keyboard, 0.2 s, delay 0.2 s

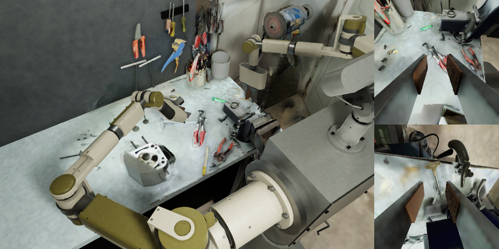R 320 1020 978, 7 96 -26, 58 -25 -77, 35. L -13 892 770, 51 74 43, 64 0 -76, 30. Camera 1069, 0 78 62, 100 0 0

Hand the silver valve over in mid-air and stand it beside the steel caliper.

R> d2 f7 s4 x15
